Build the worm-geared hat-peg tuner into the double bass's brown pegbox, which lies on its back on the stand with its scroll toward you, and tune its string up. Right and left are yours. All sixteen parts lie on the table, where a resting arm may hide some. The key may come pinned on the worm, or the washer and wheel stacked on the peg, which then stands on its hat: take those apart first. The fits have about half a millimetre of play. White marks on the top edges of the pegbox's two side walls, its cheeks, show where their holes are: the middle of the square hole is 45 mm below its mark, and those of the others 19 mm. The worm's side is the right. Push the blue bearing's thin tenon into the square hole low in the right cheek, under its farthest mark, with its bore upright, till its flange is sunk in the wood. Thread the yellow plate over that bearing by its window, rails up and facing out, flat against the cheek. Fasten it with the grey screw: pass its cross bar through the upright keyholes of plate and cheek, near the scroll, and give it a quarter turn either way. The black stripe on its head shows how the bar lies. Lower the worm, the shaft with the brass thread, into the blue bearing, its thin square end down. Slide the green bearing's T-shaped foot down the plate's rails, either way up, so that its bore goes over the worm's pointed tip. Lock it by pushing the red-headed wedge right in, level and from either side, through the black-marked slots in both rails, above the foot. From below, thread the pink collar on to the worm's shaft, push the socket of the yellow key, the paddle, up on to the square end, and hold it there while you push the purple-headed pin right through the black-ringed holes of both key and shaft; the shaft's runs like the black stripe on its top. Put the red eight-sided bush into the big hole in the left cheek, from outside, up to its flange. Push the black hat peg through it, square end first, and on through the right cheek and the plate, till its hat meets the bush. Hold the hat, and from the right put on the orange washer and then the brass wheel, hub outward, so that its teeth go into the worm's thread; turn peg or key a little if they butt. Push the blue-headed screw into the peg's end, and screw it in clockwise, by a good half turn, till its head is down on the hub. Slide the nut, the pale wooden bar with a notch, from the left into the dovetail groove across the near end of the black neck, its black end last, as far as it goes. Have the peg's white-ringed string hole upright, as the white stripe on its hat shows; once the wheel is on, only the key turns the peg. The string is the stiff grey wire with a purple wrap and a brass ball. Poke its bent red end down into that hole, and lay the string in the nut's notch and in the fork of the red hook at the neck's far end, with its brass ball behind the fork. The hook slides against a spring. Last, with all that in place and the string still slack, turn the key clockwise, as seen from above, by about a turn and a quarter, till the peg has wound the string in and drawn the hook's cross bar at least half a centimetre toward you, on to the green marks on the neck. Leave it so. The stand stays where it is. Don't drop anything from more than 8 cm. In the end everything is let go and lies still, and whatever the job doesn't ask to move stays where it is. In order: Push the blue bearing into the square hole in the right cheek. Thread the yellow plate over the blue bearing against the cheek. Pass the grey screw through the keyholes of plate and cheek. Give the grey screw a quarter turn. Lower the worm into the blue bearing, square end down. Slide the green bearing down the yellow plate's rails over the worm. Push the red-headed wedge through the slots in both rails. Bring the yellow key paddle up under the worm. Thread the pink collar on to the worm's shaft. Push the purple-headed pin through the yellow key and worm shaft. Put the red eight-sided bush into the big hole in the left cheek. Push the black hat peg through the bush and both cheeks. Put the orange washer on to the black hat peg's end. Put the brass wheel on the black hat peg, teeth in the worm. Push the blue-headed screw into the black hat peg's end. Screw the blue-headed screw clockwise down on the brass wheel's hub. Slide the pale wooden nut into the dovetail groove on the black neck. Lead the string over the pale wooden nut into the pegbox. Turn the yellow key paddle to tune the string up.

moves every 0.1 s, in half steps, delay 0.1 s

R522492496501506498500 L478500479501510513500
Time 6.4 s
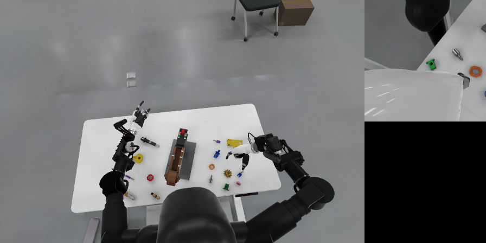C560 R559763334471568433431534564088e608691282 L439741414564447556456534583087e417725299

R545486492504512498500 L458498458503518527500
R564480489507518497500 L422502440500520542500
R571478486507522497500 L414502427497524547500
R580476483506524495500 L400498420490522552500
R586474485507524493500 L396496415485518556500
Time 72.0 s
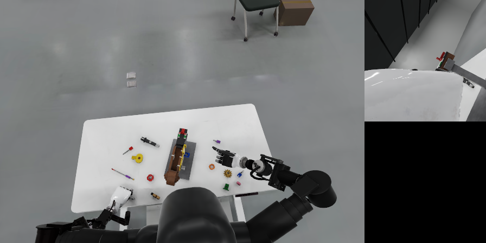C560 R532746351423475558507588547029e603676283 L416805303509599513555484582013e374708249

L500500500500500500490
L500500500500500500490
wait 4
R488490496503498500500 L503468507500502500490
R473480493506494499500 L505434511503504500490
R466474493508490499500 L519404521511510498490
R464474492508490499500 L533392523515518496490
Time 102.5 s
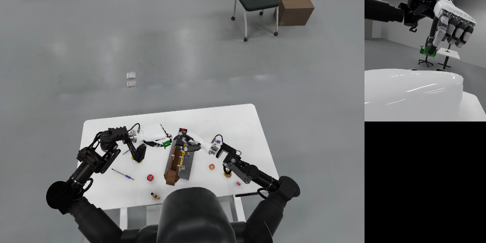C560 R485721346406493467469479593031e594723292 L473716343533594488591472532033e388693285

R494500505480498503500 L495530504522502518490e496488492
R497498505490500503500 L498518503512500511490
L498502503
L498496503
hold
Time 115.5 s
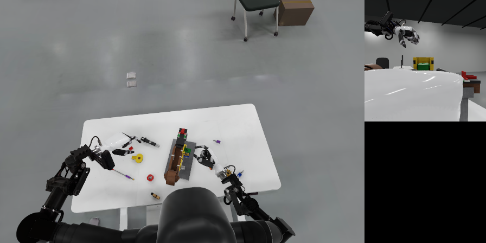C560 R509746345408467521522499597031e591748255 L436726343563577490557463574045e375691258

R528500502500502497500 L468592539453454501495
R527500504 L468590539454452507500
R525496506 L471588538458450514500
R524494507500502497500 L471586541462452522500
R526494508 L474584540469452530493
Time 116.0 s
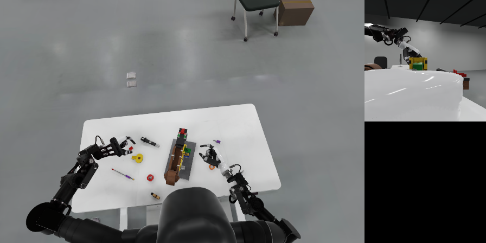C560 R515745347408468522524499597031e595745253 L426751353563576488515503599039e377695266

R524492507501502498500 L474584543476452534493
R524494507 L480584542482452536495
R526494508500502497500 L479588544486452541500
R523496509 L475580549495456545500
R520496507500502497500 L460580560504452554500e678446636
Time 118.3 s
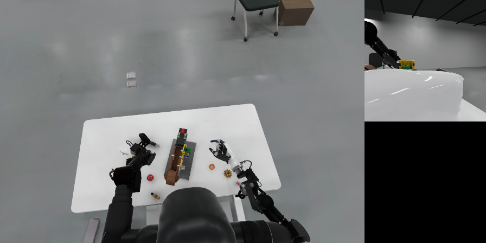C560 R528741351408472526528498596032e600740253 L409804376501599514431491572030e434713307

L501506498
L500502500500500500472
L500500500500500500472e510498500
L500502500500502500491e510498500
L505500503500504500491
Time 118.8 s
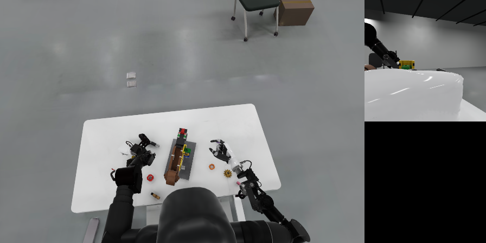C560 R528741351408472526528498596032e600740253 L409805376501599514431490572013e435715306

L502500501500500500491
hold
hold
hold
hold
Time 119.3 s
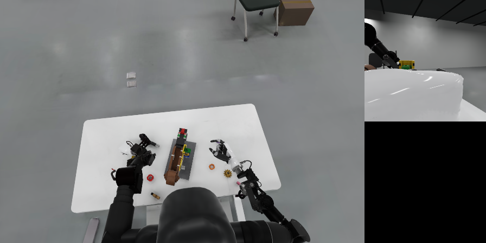C560 R528741351408472526528498596032e600740253 L409805376501599514431490572013e436715306

hold
hold
L501476498
L501452498498502499491
L493434495496516495491
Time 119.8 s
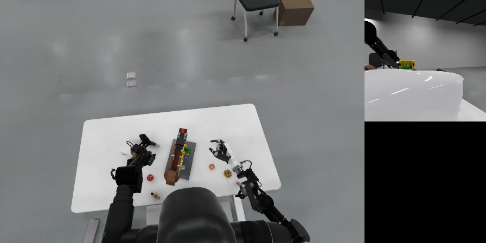C560 R528741351408472526528498596032e600740253 L410805375501599513432491572013e436713307

L488434486493528493491
L482444480493528490491
L483454483495528487491
L485474490497514490491
L490488498
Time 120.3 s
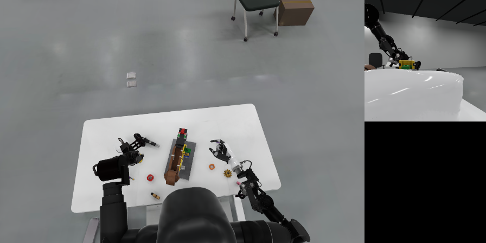C560 R528741351408472526528498596032e600740253 L408791371512599506450501587013e426690307

Le509498501
hold
hold
hold
hold
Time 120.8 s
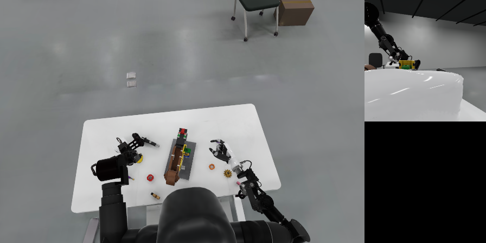C560 R528741351408472526528498596032e600740253 L407790371513599506450502587013e425689307

hold
hold
hold
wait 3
L502482490497516493491
L505464479496532485491
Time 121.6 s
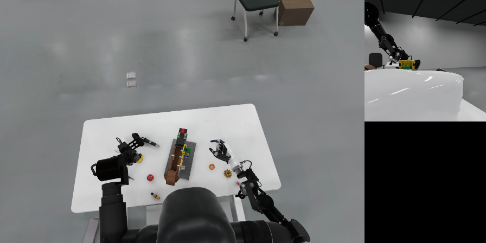C560 R528741351408472526528498596032e600740253 L408790370514599505452503588013e424687306

L509444470495544479491
L524438463494552474491
L545430461496556470491
L559428458499558470491
L574426457504558471491
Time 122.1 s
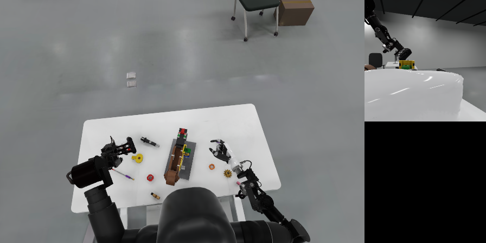C560 R528741351408472526528498596032e600740253 L417776361534593488500513599013e413672298

L582424453505560472491
L587420449507560476491
L585418450511558478491
L587418446514558480491e464478457
L585418445516556484491e461484458
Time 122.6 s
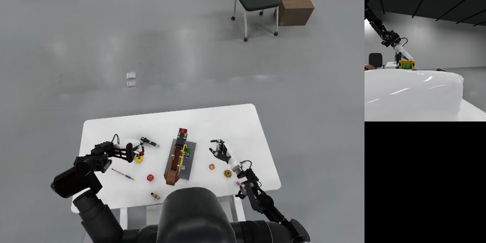C560 R528741351408472526528498596032e600740253 L439757347542586470556502583013e407664289

L584414444520556485491
L584416440525558488491
L584422437529560494491
L584426437534560497491e463504466
L580442449538554502491
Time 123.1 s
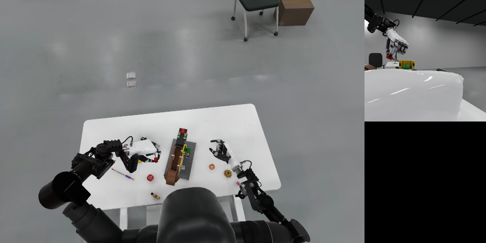C560 R528741351408472526528498596032e600740253 L461737330531590468590483539013e401659281

L578458459539550508491
L579484475538542512491
L580504488537534514491e534492524
L572522499530524514491e535502534
L566530507520516509491
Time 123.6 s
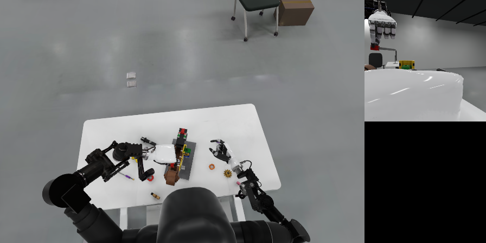C560 R528741351408472526528498596032e600740253 L481731323514599491599486496013e405656281

L537522504508508506491
L512508501
L499500504
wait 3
L500514503502502501491
L502524501
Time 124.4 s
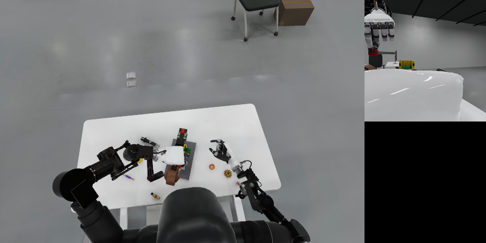C560 R528741351408472526528498596032e600740253 L488734324510599496599490490013e410657285

L501526498502502501491
L501522498502504501491
L501512498
L500510500
L500514500500502503491
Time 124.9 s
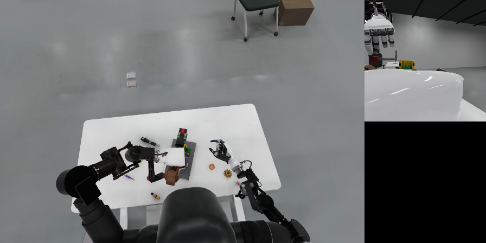C560 R528741351408472526528498596032e600740253 L488739324509600498599491487012e411659288

L500516500
L500516500e494512508
L500512500502502501491e491512506
L500506500
hold
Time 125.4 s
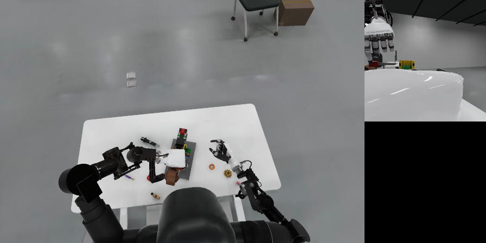C560 R528741351408472526528498596032e600740253 L488742324507600498599493486013e411660289

hold
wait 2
L502498514
L504498525
L507500522
L508500520
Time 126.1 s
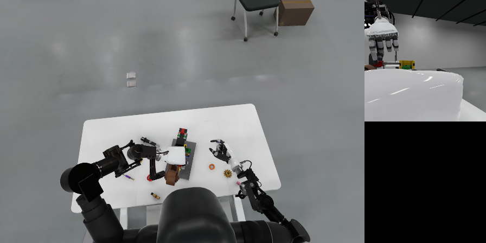C560 R528741351408472526528498596032e600740253 L488742327507600499599493486013e412661290

L506500509
hold
L502500497
hold
L502500497
hold
L503500510
L505500523
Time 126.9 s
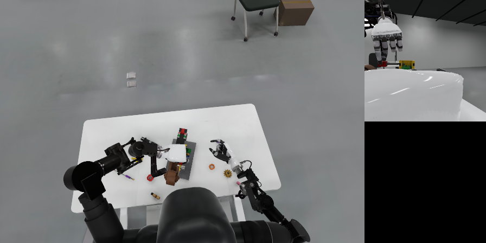C560 R528741351408472526528498596032e600740253 L489742330507600499599493486013e414662292

L509500533
L509500536
L507500532
L506500526
L503500520
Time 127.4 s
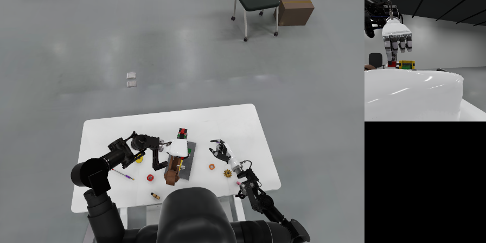C560 R528741351408472526528498596032e600740253 L491742337507600498599493485013e417665296

L503500507e493510503
Le490506500
hold
hold
hold
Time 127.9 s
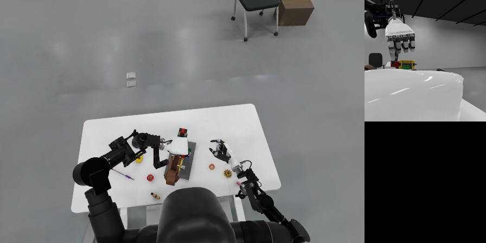C560 R528741351408472526528498596032e600740253 L491742339507600498599493485013e417667297

L499500504
L501500506
L499500504
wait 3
L500498503500498500522
L500498503500498500522
L499500502500500500513
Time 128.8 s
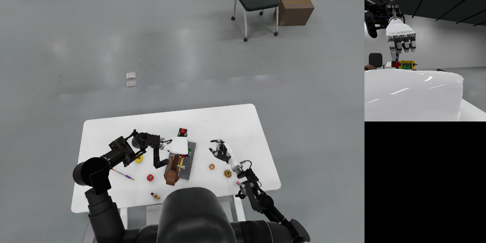C560 R528741351408472526528498596032e600740253 L491742339507600498599492486019e417667297

hold
hold
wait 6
L494470501500498500500
L489440502500496500500
L454452517501472498500
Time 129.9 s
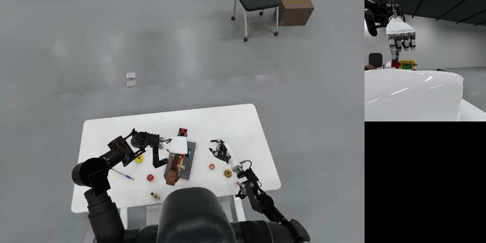C560 R528741351408472526528498596032e600740253 L490739339507600497599493487026e415666295

L416484526498450499500
L392520532496438499500
L391540533496436499500
L392558529494436501500e437524468
L394564528494438498500e446532476
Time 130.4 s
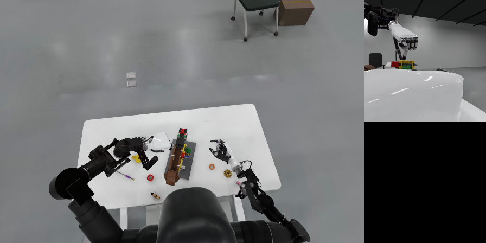C560 R528741351408472526528498596032e600740253 L468742346508600498594493533026e403663286

L397572525494440498500
L397578525493442500500
L403582522493444500496
L405586524496444499500
L409592519494446501500
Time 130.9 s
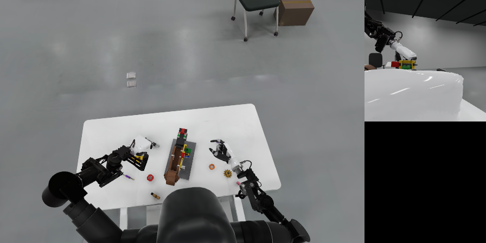C560 R528741351408472526528498596032e600740253 L443760353510599498565495576026e394672284

L409596519493448500500
L418594518494454501500
L422594516494456501500
L436588514494462501500
L443582511496468502500
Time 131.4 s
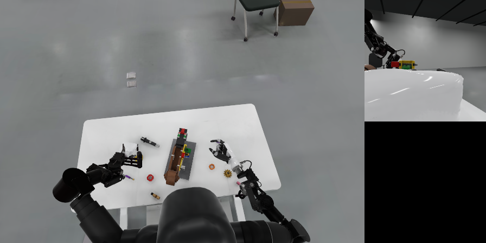C560 R528741351408472526528498596032e600740253 L422783358511599499527498596026e394685290

L457570509497474500500
L464562506497478500500
L480534503499490502500
L493512500
hold
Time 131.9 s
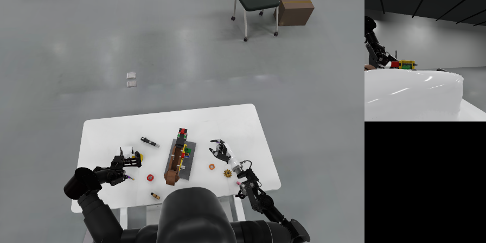C560 R528741351408472526528498596032e600740253 L414797359511599498510500599026e396696294

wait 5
L499514502
L500530500
L504536498
L507534497
L507526497
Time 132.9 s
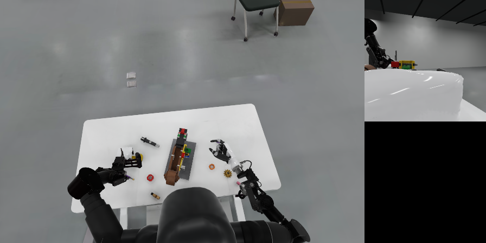C560 R528741351408472526528498596032e600740253 L413802360510600499510500600026e398700295

L507522497
L506512499
L504504501
L504500501498500499475
L504500501498500499475
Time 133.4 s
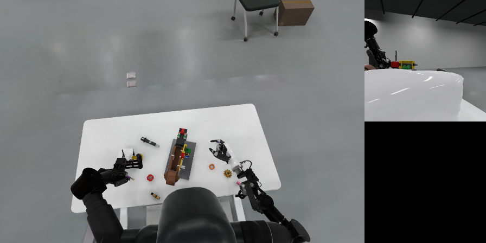C560 R528741351408472526528498596032e600740253 L414806360510599499510500600021e399703296

L503500500498500499487
L503500500500500497487
L503500500500500500487
hold
hold
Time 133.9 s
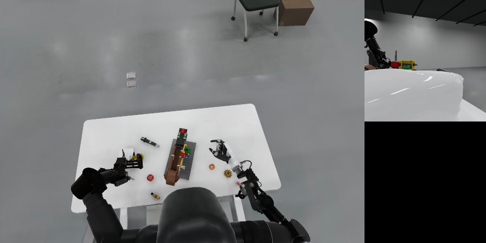C560 R528741351408472526528498596032e600740253 L414806360511599498509501600016e399703296

hold
hold
R495494497490496515500 L503472500501500498490
R490488493479492527500 L504444501
R484482488469488537500 L515422503505502489490
R479476488464484543500 L529414501507504483490
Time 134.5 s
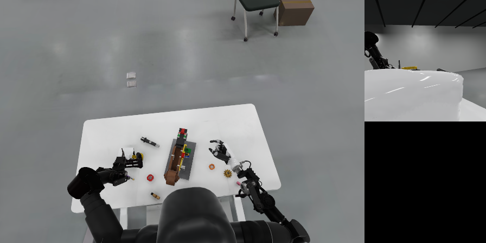C560 R527740351411462526523513596033e600740253 L416799359513599498510500600016e397698295

R478472487461484548500 L546408498507506476490
R479472488460484550500 L557404499511506471490
R478472487460482550500 L561406497513506468490
R479472488460482550500 L564408496513506465490
R479472488460484550500 L567410496513506465490
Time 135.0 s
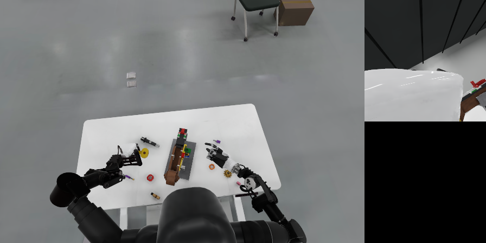C560 R521733347431436534493553584033e598742254 L429777357536593504514490599016e390687286

R478472489458484549500e500498514 L569410495513506465490
R478472489457484550500e506494516 L573412493512508462490
R483472490461484548500 L575414494514508463490
R479474488460482550496 L573418493514508463490
R479474488459484552500e491508509 L577422491513508460490e486520488
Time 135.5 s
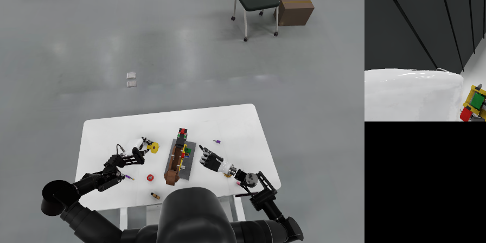C560 R516726343458427553451568555033e596744256 L449755356565576510515475596016e385684279

R479472488459484552500e494504508 L579426489512508459490e489528495
R481474489459484547500 L580430488512510459490
R478474487458482549500 L582432487512510459490
R476472485459482552500 L588434486513510458490
R476474485459484552494e476520495 L588440486512510459490
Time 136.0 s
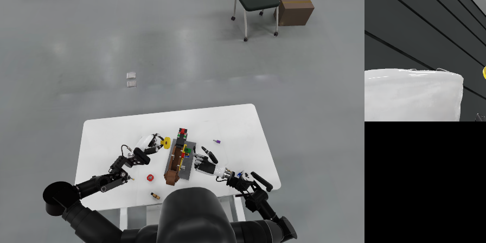C560 R511720340480438576416551519032e592748256 L469735354588546512509459591016e385691281

R477472484459484552494e476518493 L585446487512510459490
R482474487462484547500 L582454487512510462490e525576530
R480476486463484545500 L577462488510510465490e529586528
R482480487468488539500 L566474490507508466490
R484482488473490535500 L562478492507506469490
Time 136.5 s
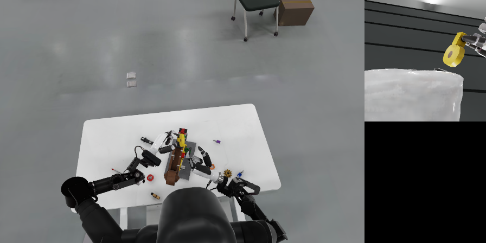C560 R505713336490464593401512494027e584753254 L490721351599512507500447585016e391706288

R489486492478492528500 L555488492507506473490
R490486493481492523500 L550492491506506477490
R493492495489496512500 L528498495504502488490
R497498498e503498502 L508498499e508524496
Re508496506 L498502503
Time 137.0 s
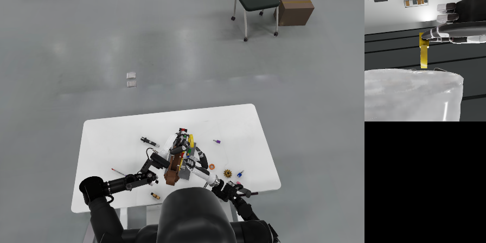C560 R503711335490477597401491487027e578756251 L501719349600494503494444582016e400720292

hold
hold
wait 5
R500496514
R499492529502498501500
R497490535
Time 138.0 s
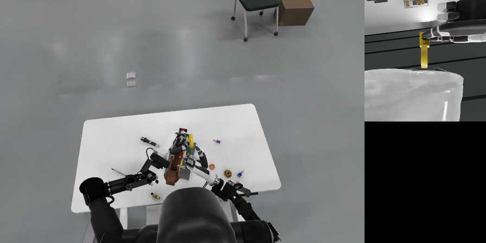C560 R503710336490477597401491487027e579756253 L500719350600494504493444582016e400721291

R496490534
R496492527
R498494520e508494527
R499498512e509494519
R499500504
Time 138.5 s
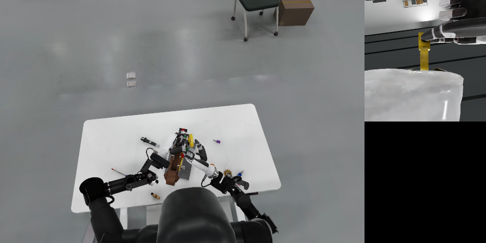C560 R502708343489476597401490486027e578755260 L500719350600494504493444582016e400721291

R500502503500500500475
R502502501500500500475
R500502500500500500494
R500502500498500499494
R500502500498500499494
